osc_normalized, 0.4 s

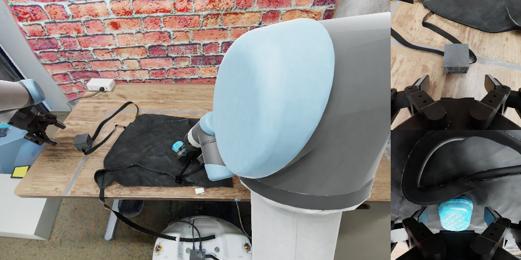R 495 86 28, 31 38 -87, -77 63 0, 85. L 517 599 92, 11 -56 -82, -98 -21 1, 85. Camera 28 20 654, 68 2 -73, 2 -100 -1

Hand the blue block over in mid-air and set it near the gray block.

[0.005, 0.006, -0.006, 0.000, 0.000, 0.000, -1.00, -0.012, 0.052, 0.077, 0.000, 0.000, 0.000, -1.00]
